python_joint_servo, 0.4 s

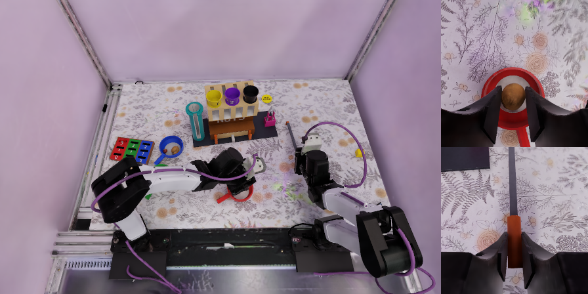R joints 13 63 11 24 9 4, 294 -266 67, 88 3 -47, 5 -100 2, 17. L joints -59 95 50 0 10 10, 191 -56 74, 21 -70 -68, -96 -29 1, 31. Camera -180 15 967, 50 2 -86, 0 -100 -2
right.servo_j([0.223, 1.099, 0.189, 0.412, 0.159, 0.065])
right.gripper.move(0.017)
left.servo_j([-1.033, 1.657, 0.873, -0.001, 0.180, 0.171])
left.gripper.move(0.031)

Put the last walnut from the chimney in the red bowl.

right.servo_j([0.158, 1.464, 0.311, 0.845, 0.025, 0.044])
right.gripper.move(0.000)
left.servo_j([-1.032, 1.662, 0.870, -0.001, 0.167, 0.165])
left.gripper.move(0.000)
